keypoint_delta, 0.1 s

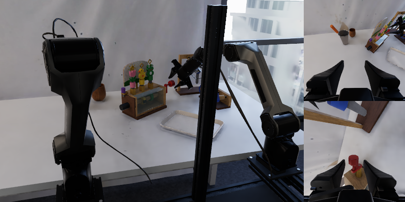R 114 423 1229, -49 72 50, 49 70 -52, 51. L -246 291 842, -1 65 76, 100 -1 2, 60. Camera 528, 0 40 92, 100 0 0

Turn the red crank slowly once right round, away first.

R492506504497496502502503499 L500500500504500500495500500
